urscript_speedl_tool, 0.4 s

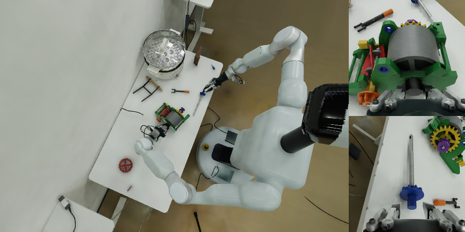R 233 1301 510, -72 57 -38, -68 -70 23, 39. L -54 1285 234, 45 71 54, 72 7 -69, 28. Camera 1336, 0 97 23, 100 0 0

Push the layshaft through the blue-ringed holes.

speedl(in_tool([0.000, 0.000, 0.029, 0.00, 0.00, 0.00]), a=5) # right
rq_move(150) # right
speedl(in_tool([0.000, 0.000, 0.000, 0.00, 0.00, 0.00]), a=5) # left
rq_move(255) # left
